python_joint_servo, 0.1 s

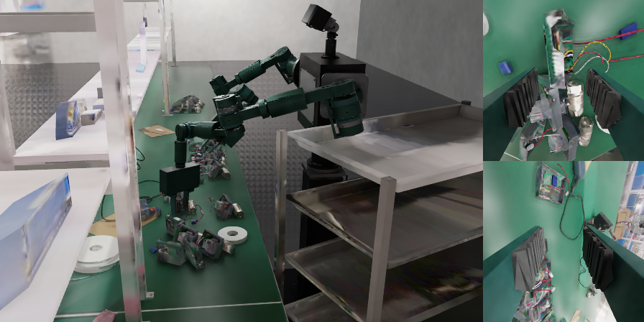R joints -37 62 13 -127 15 112 4, 417 -263 213, 70 -2 -71, 71 -3 70, 34. L joints -164 -88 -1 43 105 77 -6, 537 156 118, 6 3 -100, -79 -61 -6, 45. Camera 473 1775 891, -10 -93 -34, -99 10 0
right.servo_j([-0.639, 1.076, 0.231, -2.218, 0.257, 1.953, 0.077])
right.gripper.move(0.034)
left.servo_j([-2.854, -1.528, -0.013, 0.757, 1.828, 1.343, -0.100])
left.gripper.move(0.045)

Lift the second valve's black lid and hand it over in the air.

right.servo_j([-0.640, 1.067, 0.231, -2.219, 0.254, 1.947, 0.079])
right.gripper.move(0.033)
left.servo_j([-2.866, -1.517, 0.000, 0.737, 1.794, 1.321, -0.094])
left.gripper.move(0.046)
